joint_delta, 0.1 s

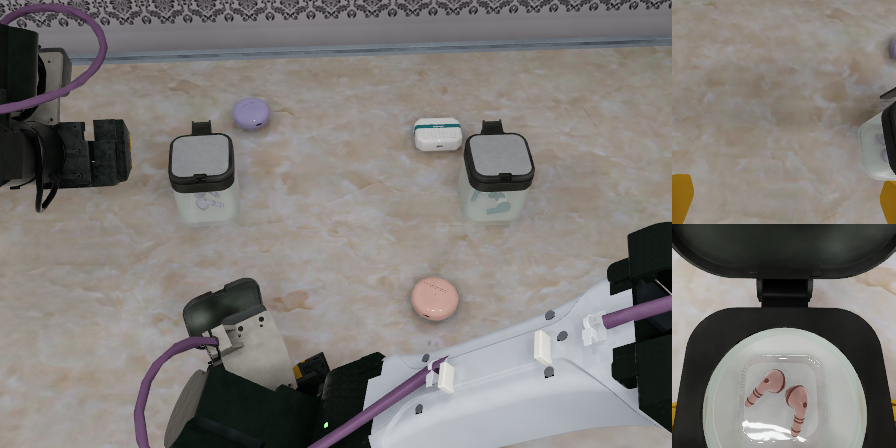R joints 76 105 57 -11 34 41, 184 65 56, 63 28 -72, 43 -90 3, 74. L joints -5 89 59 -16 -6 -7, 424 263 151, 70 1 -72, 2 -100 0, 93. Camera -120 5 703, 62 -3 -78, -5 -100 0

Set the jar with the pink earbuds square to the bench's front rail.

R508531571362576694486
